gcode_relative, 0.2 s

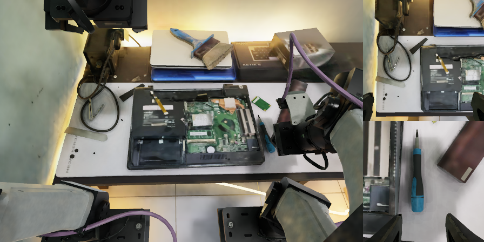R 177 -236 71, 40 4 -91, 11 -99 0, 41. L 267 125 310, 46 0 -89, 1 -100 0, 90. Camera -82 16 563, 54 -2 -84, -2 -100 1

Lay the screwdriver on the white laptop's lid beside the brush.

T1 G91 G1 X7.0 Y0.0 Z-14.9 A-0.1 B-0.1 C-0.4 S41.0
